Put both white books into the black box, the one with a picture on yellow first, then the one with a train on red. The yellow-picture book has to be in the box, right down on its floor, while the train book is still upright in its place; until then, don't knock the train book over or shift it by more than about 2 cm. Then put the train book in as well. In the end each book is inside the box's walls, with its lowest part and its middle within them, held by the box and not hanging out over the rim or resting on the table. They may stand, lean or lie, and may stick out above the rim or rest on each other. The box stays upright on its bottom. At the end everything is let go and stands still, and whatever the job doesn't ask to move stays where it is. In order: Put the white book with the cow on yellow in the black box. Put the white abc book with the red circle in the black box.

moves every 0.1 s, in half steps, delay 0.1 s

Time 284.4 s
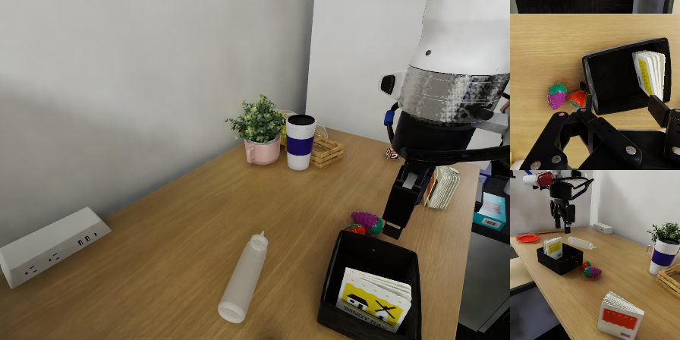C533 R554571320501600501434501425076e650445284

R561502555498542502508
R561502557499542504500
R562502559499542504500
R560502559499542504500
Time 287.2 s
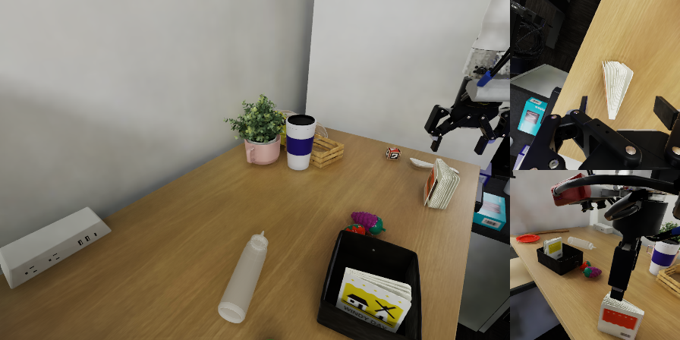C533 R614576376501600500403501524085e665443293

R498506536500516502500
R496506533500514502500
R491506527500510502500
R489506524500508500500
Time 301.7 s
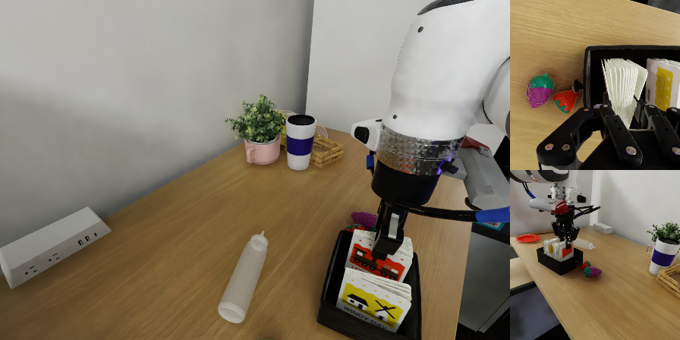C533 R551588320501600500455501411032e638451289

R496520500
R496516500498500502530
R494514501498500502530
R492512501498500502530
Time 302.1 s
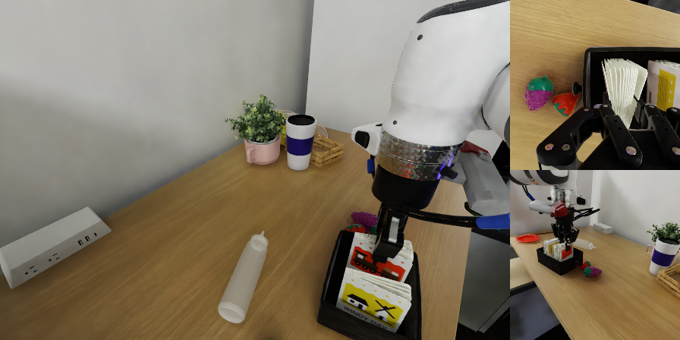C533 R551590320501600500455501411036e638451289

R492512501499500504522
R492512501499500504514
R492512501498500502505
R494512501
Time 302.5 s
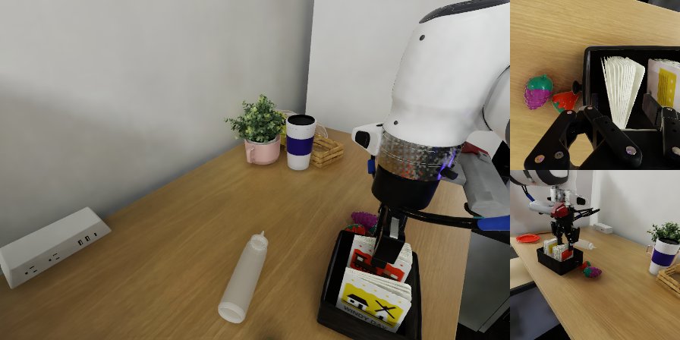C533 R551590320500600501455501411062e638451289

R494510501
R494506501
R494502499
R494498499
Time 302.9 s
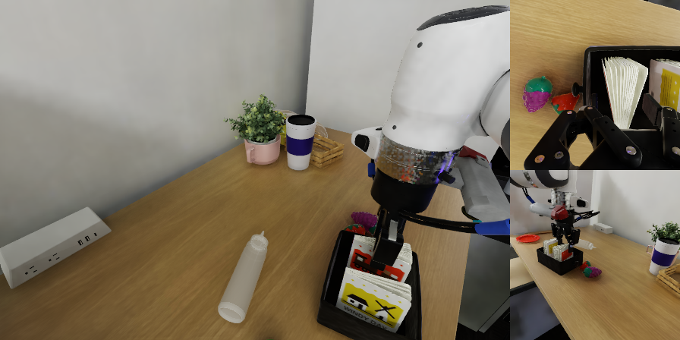C533 R551592321500600500455500411062e637452289

R494496499
R496498499
hold
hold
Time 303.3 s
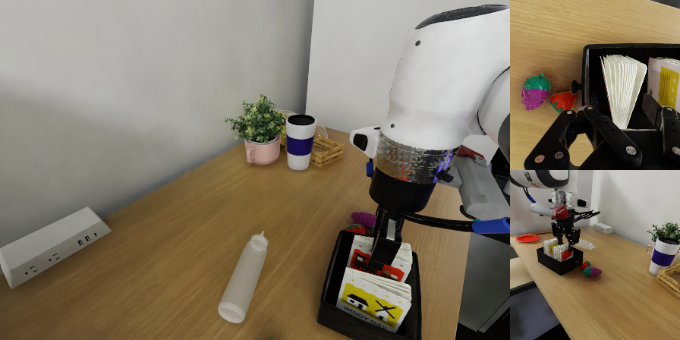C533 R550591321499600500455500411062e637452289

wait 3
R502478500
R502456500
R502424500
R506394497
R510378497
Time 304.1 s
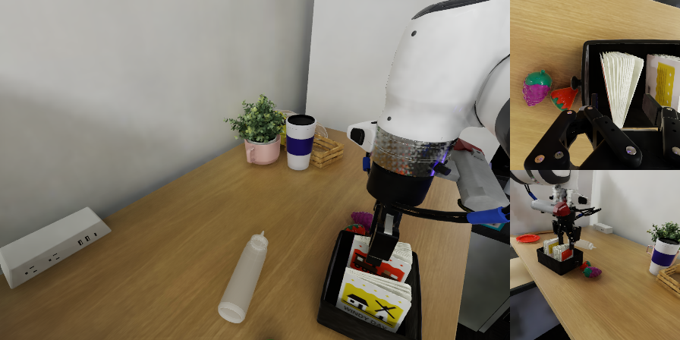C533 R549588321500600500455500411062e638451289

R513374494
R517408494
R517444494
R518476496
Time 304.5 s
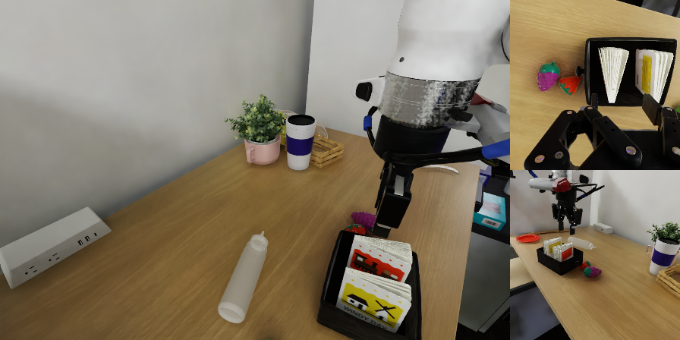C533 R548572321499600500455499411062e645447286

R516492496
R516498496
R516498496
R514496496
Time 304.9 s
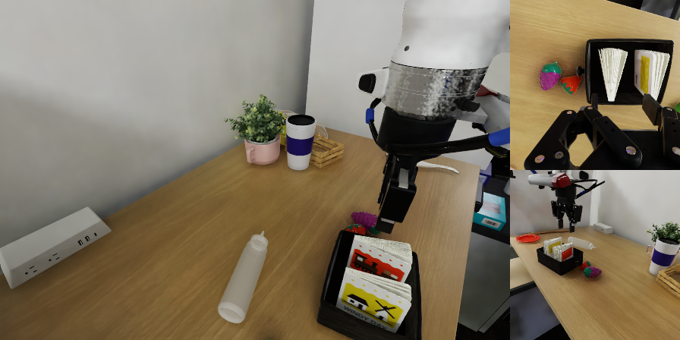C533 R549571321500600500455500411062e647447286

R512496497
R510494497
R506494497
R504494500
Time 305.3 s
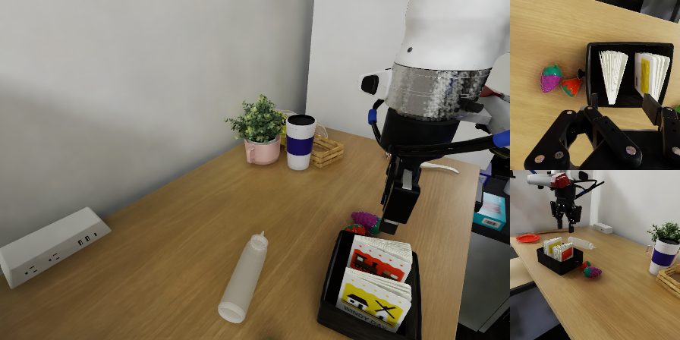C533 R550571321500600499455500411062e648446286

hold
hold
hold
hold
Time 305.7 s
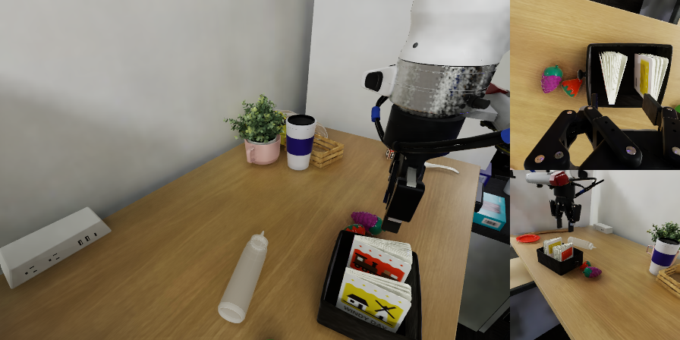C533 R551570320500600500455500411062e649446285

hold
hold
hold
hold
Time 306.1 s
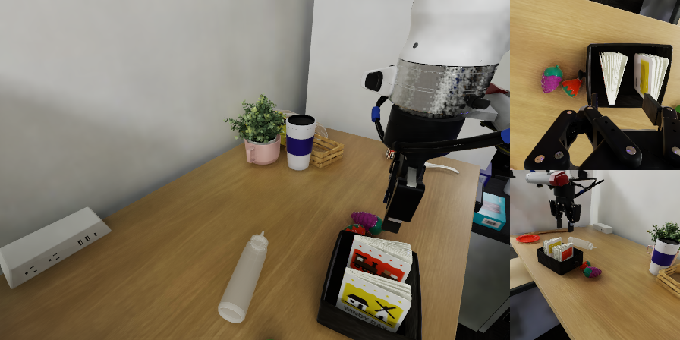C533 R551570320500600500455500411062e649446285

hold
hold
hold
hold
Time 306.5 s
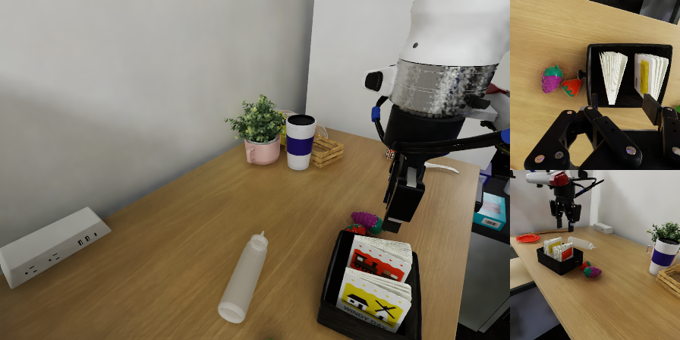C533 R551570320500600500455500411062e649446285

hold
hold
hold
hold
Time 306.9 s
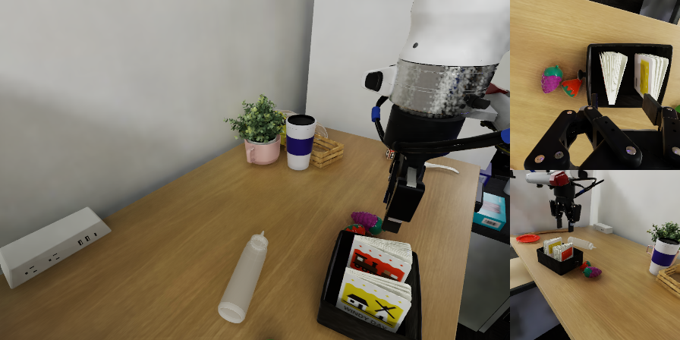C533 R551570320500600500455500411062e649446285

done
